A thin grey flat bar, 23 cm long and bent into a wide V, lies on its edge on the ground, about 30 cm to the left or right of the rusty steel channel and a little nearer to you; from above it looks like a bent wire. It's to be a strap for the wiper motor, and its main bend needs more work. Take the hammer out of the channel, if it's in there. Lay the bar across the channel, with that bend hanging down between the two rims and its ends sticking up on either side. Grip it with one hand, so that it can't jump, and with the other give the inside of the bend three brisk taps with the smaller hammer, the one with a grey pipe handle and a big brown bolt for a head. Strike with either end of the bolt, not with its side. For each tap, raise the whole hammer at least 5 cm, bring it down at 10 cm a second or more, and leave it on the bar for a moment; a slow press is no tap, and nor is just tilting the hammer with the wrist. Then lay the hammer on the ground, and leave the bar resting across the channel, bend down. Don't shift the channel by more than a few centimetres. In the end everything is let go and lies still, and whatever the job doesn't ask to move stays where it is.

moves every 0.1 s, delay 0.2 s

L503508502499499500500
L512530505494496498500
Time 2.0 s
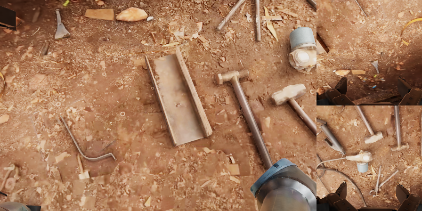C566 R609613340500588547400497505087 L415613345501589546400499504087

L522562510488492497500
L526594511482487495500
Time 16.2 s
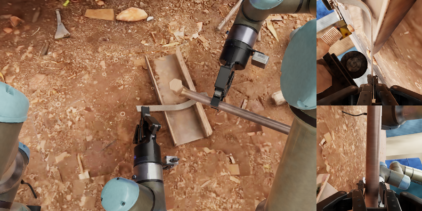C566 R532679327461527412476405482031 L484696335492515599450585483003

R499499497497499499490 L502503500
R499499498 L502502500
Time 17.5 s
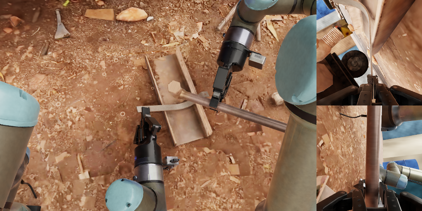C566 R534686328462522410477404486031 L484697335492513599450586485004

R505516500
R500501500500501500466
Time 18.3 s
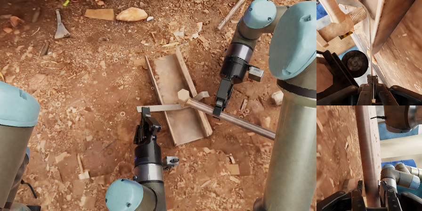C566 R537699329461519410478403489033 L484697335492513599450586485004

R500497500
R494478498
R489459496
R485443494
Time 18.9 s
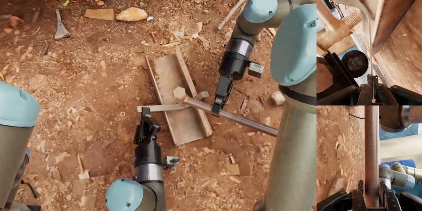C566 R534687328462519410478403489031 L484697335492513599450586485004

R495484499501500500468
hold
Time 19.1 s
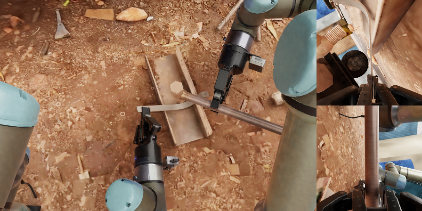C566 R532678327462519410478403489031 L484697335492513599450586485004

hold
hold
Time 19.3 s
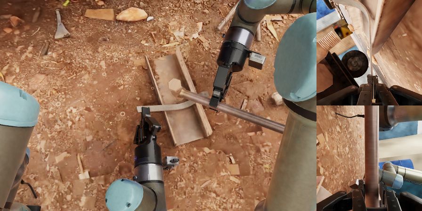C566 R532678327462519410478403489031 L484697335492513599450586485004

hold
R506521503499499500490
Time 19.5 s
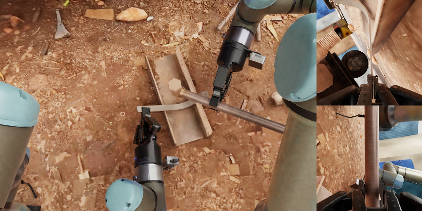C566 R532678327462520410478403488031 L484697335492513599450586485004

R517562507497498498490
R522579507496498498490
R515552503497499498490
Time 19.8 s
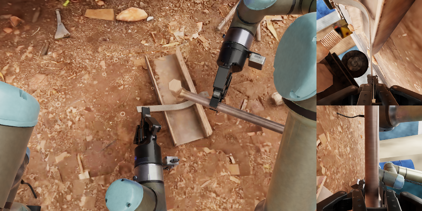C566 R533682327462519409478403489031 L484697335492513599450586485004

R504515500
R500502501500501499466
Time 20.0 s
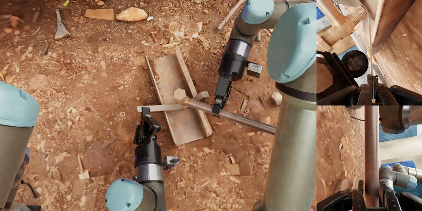C566 R537698329464517408476403491034 L484697335492513599450586485004

R500502501500501500466
R500502501500500500466
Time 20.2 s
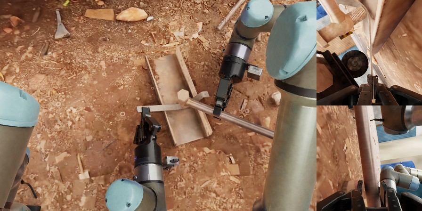C566 R537698329464517408476403491034 L484697335492513599450586485004

hold
hold
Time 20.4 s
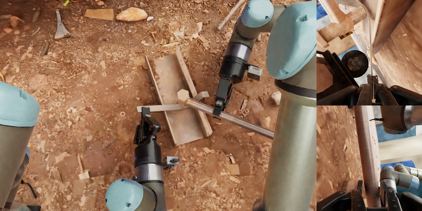C566 R537698329464517408476403492034 L484697335492513599450586485004

hold
hold
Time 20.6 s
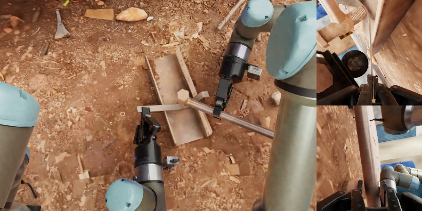C566 R537698329464517408476403491034 L484697335492513599450586485004

R499499500
R499498500
R494478498
R489459496
R485443495
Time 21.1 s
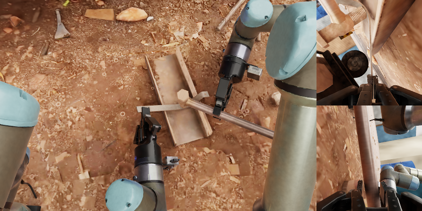C566 R537698329464517408476403491033 L484697335492513599450586485004

R485443495500501500469
R490462497500501500469
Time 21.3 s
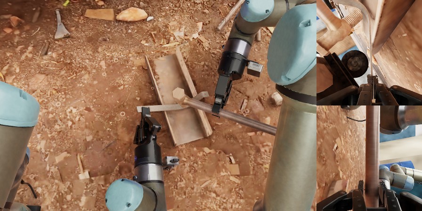C566 R534687327464517408476403492031 L484697335492513599450586485004

R495483499500500500469
hold
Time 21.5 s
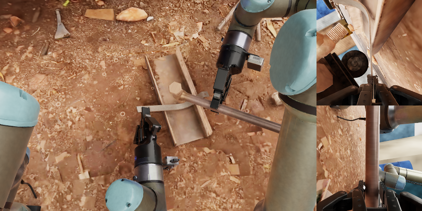C566 R532680327464517408476403492031 L484697335492513599450586485004

hold
hold
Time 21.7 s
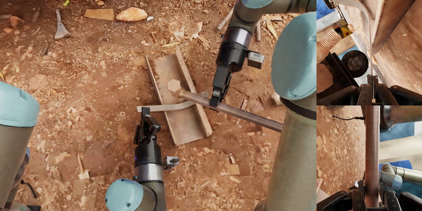C566 R531677327464517408476403491031 L484697335492513599450586485004

hold
R507522504
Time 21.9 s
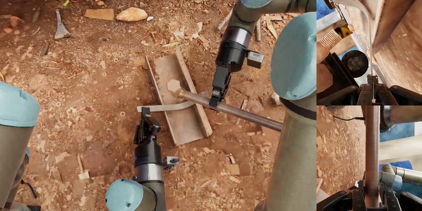C566 R531677327464517408476403492031 L484697335492513599450586485004

R518563508498499502490
R523580507497498503490
R515552502498498502490
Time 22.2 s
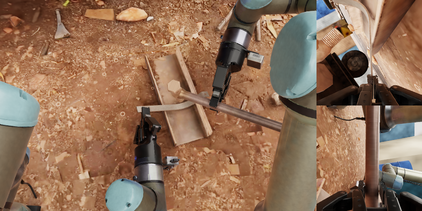C566 R534685328464517408476403492031 L484697335492513599450586485004

R505515499
R500501500500500500466
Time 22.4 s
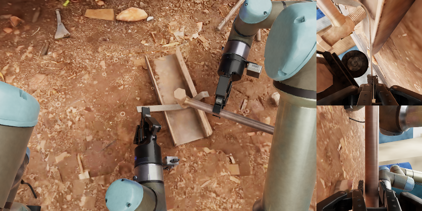C566 R537697329465514407478403493032 L484697335492513599450586485004

R500500500500500500466
R500500500500500500466
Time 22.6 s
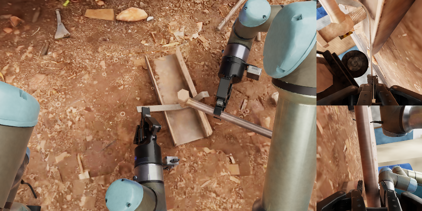C566 R538698329466514407478403493033 L484697335492513599450586485004

hold
hold
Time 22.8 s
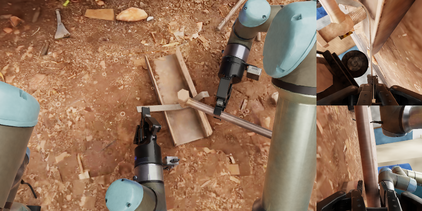C566 R538698329466514407479403493033 L484697335492513599450586485004

hold
R500499500
R500497500
R501480502500501499490
R502463504
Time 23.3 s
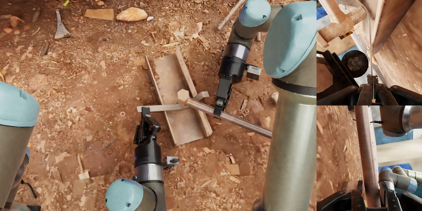C566 R538698329466514407478403493033 L484697335492513599450586485004

R509455522504505495490
R516459538507508491469
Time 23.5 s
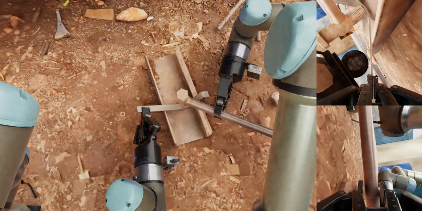C566 R538695329465514407478403493031 L484697335492513599450586485004

R516473537508509490469
R511485523505507492469
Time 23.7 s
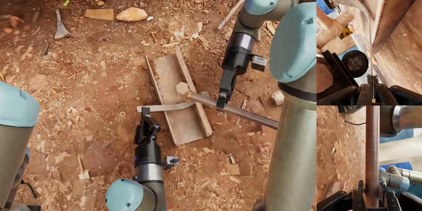C566 R540685335462520410472404490030 L484697335492513599450586485004

R506498514505507493490
R506502514506508491490
